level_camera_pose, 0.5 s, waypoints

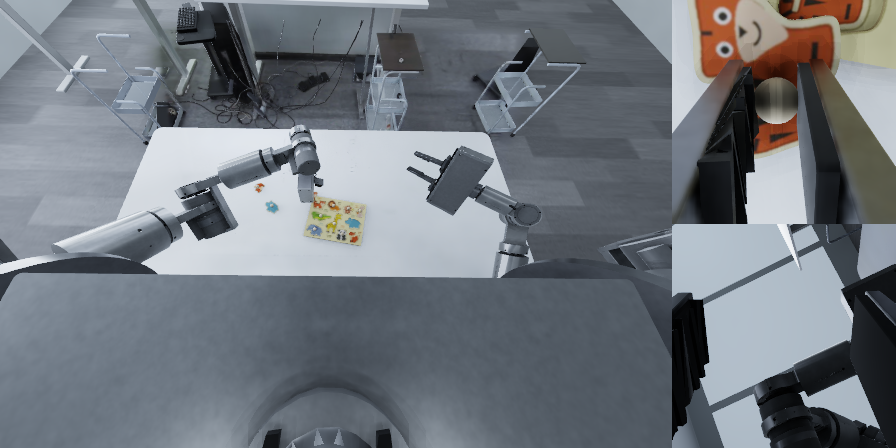R 240 505 407, -79 11 60, -18 90 -39, 41. L -86 740 436, 0 100 -1, 2 0 -100, 11. Base. Head 0 68. Camera 794, 2 92 39, 100 -2 0
R560626352421511560482590461041 L479685359500600499502500400011 B500500500 E500500

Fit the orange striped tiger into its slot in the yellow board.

R560626352421510560482590461040 L486688354500600500481500402009 E500499
